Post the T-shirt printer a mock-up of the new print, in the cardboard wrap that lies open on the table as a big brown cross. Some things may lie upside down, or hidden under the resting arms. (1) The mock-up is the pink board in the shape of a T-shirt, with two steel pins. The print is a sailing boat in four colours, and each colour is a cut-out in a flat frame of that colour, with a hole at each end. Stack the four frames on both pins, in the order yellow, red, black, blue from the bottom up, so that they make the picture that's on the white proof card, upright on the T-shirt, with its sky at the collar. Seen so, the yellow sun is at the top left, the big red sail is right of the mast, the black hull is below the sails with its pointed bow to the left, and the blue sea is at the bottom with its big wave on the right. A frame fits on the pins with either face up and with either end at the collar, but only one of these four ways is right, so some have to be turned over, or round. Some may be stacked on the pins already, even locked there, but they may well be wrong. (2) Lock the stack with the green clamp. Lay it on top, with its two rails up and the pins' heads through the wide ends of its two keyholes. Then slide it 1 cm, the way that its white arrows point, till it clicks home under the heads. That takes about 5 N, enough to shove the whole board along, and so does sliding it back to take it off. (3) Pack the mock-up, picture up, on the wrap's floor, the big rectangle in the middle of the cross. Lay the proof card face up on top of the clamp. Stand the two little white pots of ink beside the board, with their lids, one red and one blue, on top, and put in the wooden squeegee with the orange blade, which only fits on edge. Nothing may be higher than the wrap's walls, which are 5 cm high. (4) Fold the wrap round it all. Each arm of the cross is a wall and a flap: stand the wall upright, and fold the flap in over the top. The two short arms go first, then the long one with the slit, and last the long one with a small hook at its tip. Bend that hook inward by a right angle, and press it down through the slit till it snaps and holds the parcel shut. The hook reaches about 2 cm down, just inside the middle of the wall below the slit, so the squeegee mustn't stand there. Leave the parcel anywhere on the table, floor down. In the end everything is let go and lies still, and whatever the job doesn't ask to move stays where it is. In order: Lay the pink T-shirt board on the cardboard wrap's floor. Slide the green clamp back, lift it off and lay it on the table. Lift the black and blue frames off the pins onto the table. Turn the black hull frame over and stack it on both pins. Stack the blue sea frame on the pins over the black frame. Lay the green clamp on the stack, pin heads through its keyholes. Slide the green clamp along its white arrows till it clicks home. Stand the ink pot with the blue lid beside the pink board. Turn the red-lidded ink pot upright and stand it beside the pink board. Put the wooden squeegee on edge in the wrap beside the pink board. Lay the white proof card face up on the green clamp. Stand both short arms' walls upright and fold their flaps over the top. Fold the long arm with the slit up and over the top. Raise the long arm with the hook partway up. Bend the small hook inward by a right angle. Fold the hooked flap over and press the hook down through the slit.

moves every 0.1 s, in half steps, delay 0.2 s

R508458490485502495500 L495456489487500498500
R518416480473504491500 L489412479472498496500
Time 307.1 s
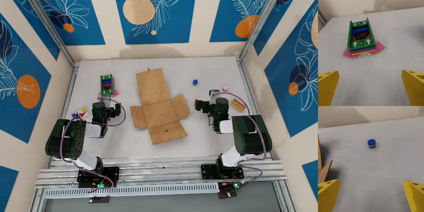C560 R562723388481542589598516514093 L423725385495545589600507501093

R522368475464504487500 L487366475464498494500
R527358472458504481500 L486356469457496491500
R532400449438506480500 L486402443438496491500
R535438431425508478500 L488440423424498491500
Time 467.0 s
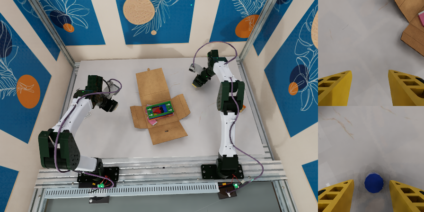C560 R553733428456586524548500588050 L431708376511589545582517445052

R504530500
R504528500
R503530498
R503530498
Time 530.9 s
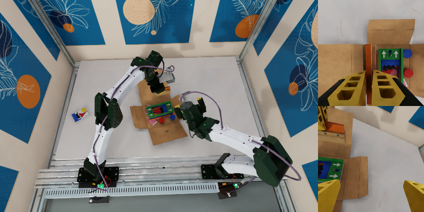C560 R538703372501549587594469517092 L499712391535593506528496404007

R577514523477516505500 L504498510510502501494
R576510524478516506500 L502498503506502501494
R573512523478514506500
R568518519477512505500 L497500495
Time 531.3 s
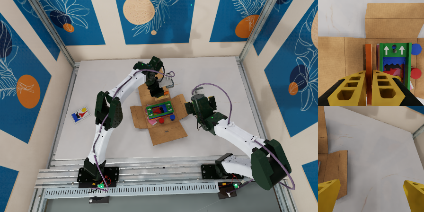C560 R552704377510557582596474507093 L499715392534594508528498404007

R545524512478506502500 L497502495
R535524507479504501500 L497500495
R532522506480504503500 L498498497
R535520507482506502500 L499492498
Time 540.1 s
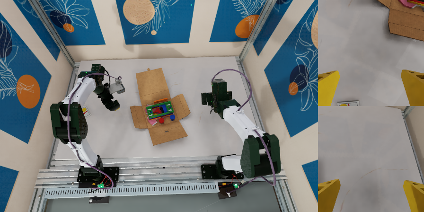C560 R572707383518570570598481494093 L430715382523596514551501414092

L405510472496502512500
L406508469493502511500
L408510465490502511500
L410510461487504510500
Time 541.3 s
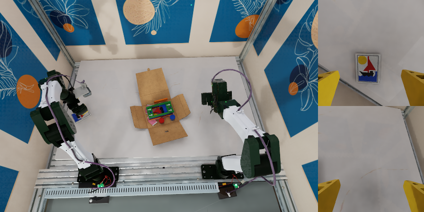C560 R572707383518570570598481494093 L386715376515597518561505421092

L474540474482508502500
L494552478484508501500
L499562479483508499500
L497568480484506501500
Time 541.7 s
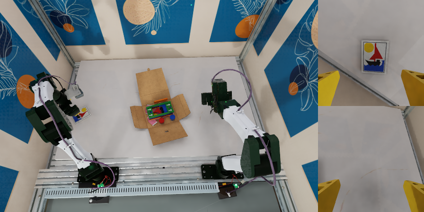C560 R572707383518570570598481494093 L379716375514597518562505422092

L495566484485506502500
L493558488488506503500
L491554489488506503500
L493552488488506503500
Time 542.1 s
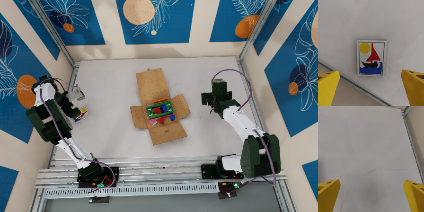C560 R572707383518570570598481494093 L380721374515598516561503421092

L494554487487506501500
L495552484487506501500
L495548484487506501500
L497542483488504503500
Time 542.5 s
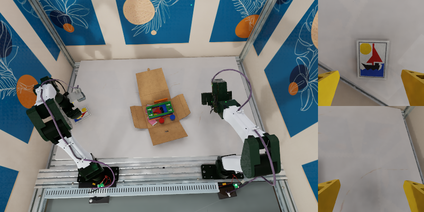C560 R572707383518570570598481494093 L379724375515598516561503421092

L497538483488504503500
L497536483487504501500
L495532484487504501500
L495532484487504501500
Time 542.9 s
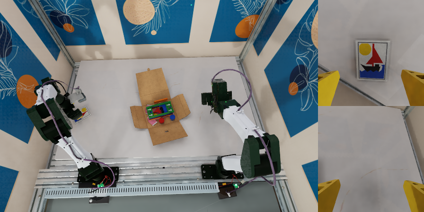C560 R572707383518570570598481494093 L379725375515598516561504421092

L496528486489504502500
L498516489494504501500
L500508493
L500502496
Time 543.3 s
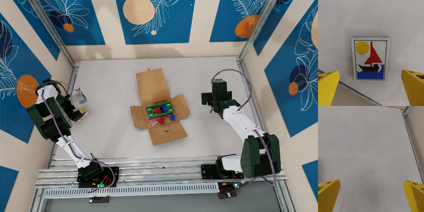C560 R572707383518570570598481494093 L379728373515598511560500420092

hold
hold
hold
hold
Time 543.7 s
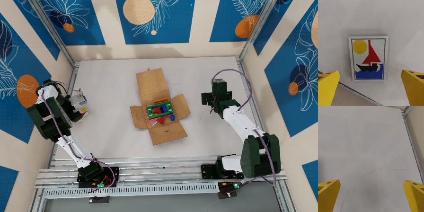C560 R572707383518570570598481494093 L379729373514598511559500419092

L501514506499500498500
L505526511
L506536513497502499500
L508532514
L507526512
L506520510
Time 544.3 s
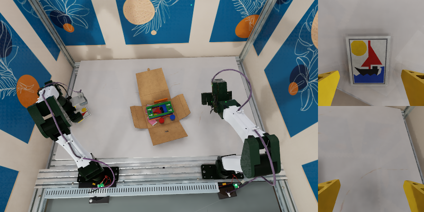C560 R572707383518570570598481494093 L379733373515598509559498419092

L506520510
L508518509
L508518509
L508518509
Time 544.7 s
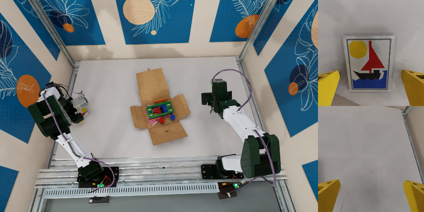C560 R572707383518570570598481494093 L378736373515598509559499419092

L508516509
L509510506
L509506506
L509502506
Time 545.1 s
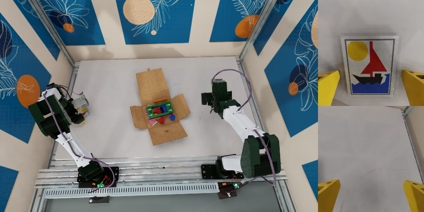C560 R572707383518570570598481494093 L378738374515598509559499419092

L510502505
L510502505
L509502504
L505502504
hold
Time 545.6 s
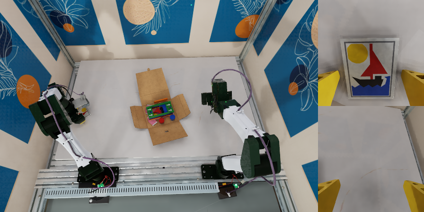C560 R572707383518570570598481494093 L379738374515598509558499418092

hold
hold
hold
hold
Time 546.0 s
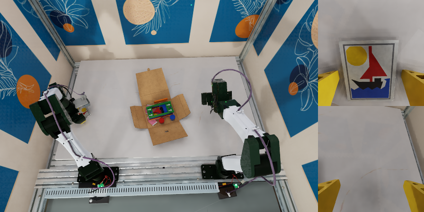C560 R572707383518570570598481494093 L379739374515598509558499419092

L500498500500500500472
L500498500500500500472
L500498500500500500486
L500498500502500499490
L500498500502500499490
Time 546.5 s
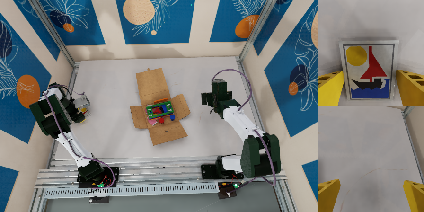C560 R572707383518570570598481494093 L379739374515599509558499419075

L500498500502500499490
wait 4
L502452499
L502404499
L527402516500504500490
L553412533503506501490
L579436536500508500490
L565456521497506499490
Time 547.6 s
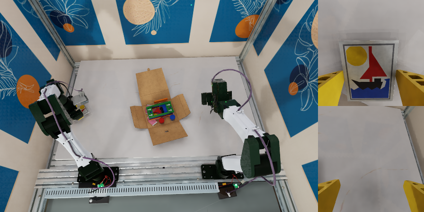C560 R572707383518570570598481494093 L379732377514598510558500418075

L558458521497502499490
L556460522498500501490
L568460531498502501490
L556468522
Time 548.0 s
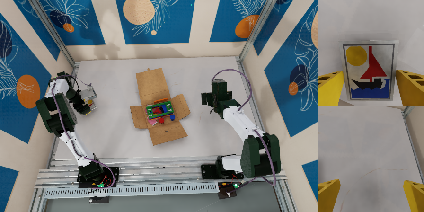C560 R572707383518570570598481494093 L391728383515598509553499415075

L558472518
L559478515496500500490
L570476518497500502490
L556480515
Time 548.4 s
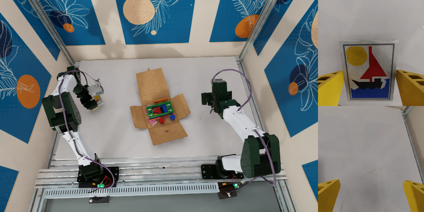C560 R572707383518570570598481494093 L402725388516598509550500414075

L558484511495500503490
L558484511494500501490
L569480516495502503490
L555486509
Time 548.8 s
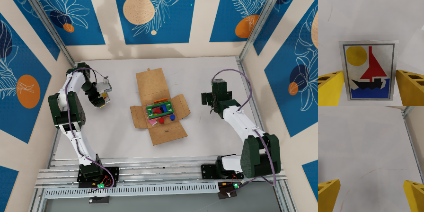C560 R572707383518570570598481494093 L413723391516598509547501412075

L558488502495500503490
L560488498494500501490
L570484504495500503490
L555486506
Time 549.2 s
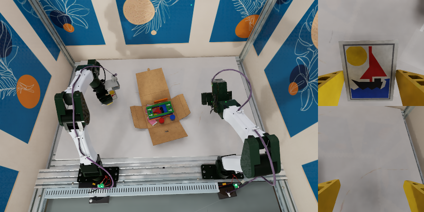C560 R572707383518570570598481494093 L424721393516598508544500410075

L559488501495500503490
L559488496495500503490
L571486496496500505490
L553488495
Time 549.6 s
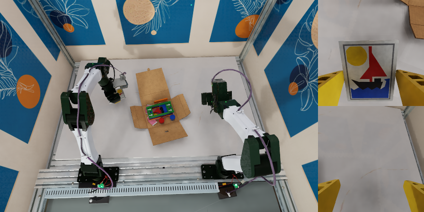C560 R572707383518570570598481494093 L435719395517598508542500409075

L559488492497500502490
L557488490497500502490
L570484492498500504490
L555486494
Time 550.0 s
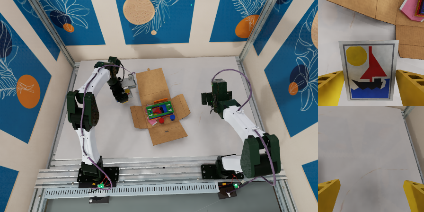C560 R572707383518569570598481494093 L447718394517598507539500408075

L558488488498502504490
L558488483
L568486481498500504490
L554488488
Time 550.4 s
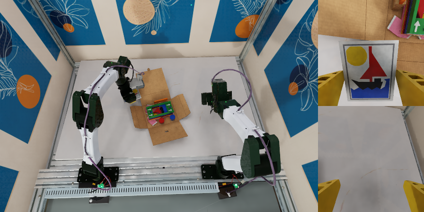C560 R572707383518569570598481494093 L458717392517598507536500407075

L555488482498502504490
L556488480
L567486475498500504490
L553488479
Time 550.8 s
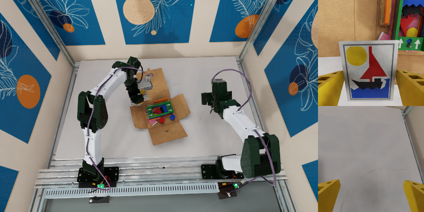C560 R572707383518569570598481494093 L469715389518598506533500406075

L555488475499502503490
L554488474
L564486470499500503490
L549488477
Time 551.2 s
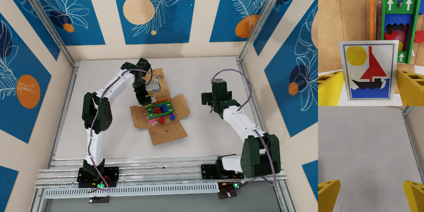C560 R572707383518569570598481494093 L479714385518598505530499405075

L551490473499502503490
L551490468
L555488468499500503490
L548490471
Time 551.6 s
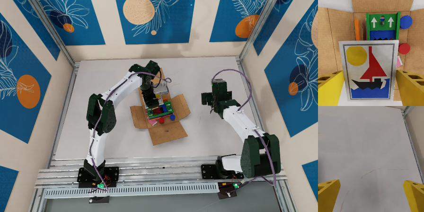C560 R572707383518569570598481494093 L489713380519598504528499404075

L527510483
L505526497
L496538505500496504490
L497540507
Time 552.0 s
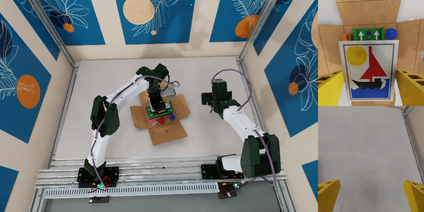C560 R572707383518569570598481494093 L496713375519598503525498403075

L501532513
L505524516507496500490
L505522516507496500490
L505522516507498500490
